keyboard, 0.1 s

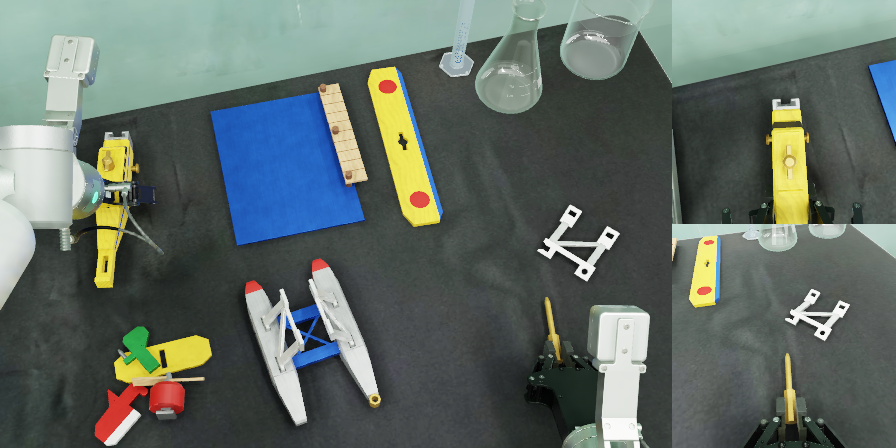R 229 801 338, 1 50 87, 100 0 -1, 11. L -255 784 519, -3 87 50, 100 0 6, 30. Camera 821, 0 85 53, 100 0 0

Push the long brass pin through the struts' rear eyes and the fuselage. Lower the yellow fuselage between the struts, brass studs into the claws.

R> r2 x11 L> r2 w1 x30
